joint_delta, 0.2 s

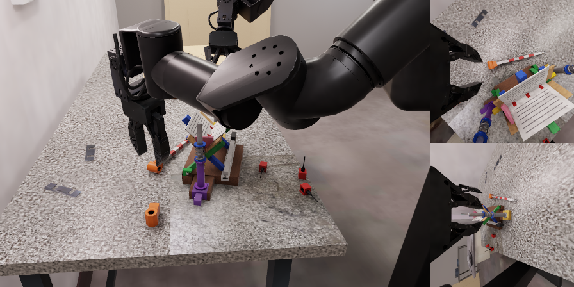R joints -117 -60 146 -104 124 7 -39, 402 -168 164, -3 70 -71, -100 -4 0, 37. L joints -52 20 -53 -73 -38 8 -88, 519 82 72, 0 -12 -99, -87 50 -6, 59. Camera 242 755 499, 16 -86 -48, -98 -18 0

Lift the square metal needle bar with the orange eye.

R500500500500500500500501 L483476491538527546514501
